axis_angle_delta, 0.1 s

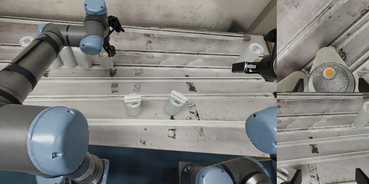R 370 -374 413, 47 -3 -88, -2 -100 2, 88. L 586 197 205, 16 9 -98, -62 -77 -17, 88. Camera 35 -9 892, 42 2 -91, 7 -100 2

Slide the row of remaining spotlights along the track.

left position: 0.2 0.1 -1.0; rotation: -0.28 0.96 -0.07 0.1
